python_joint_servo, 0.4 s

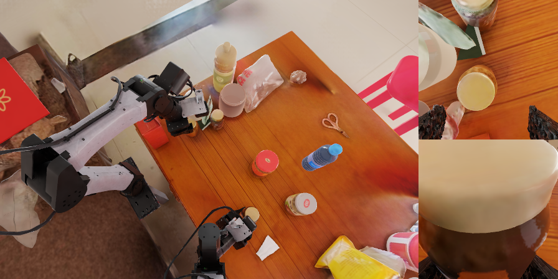R joints 57 96 11 50 46 26, 259 -65 28, 92 6 -39, 8 -100 2, 50. L joints 19 74 57 -56 12 36, 262 284 119, 32 -11 -94, -33 -94 0, 66. Camera 152 -1 796, 19 27 -94, 82 -57 0
right.servo_j([0.988, 1.667, 0.184, 0.867, 0.810, 0.462])
right.gripper.move(0.050)
left.servo_j([0.338, 1.295, 0.986, -0.983, 0.217, 0.633])
left.gripper.move(0.066)

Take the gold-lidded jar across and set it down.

right.servo_j([1.010, 1.757, 0.220, 0.916, 0.935, 0.548])
right.gripper.move(0.036)
left.servo_j([0.345, 1.302, 0.980, -0.973, 0.211, 0.628])
left.gripper.move(0.064)
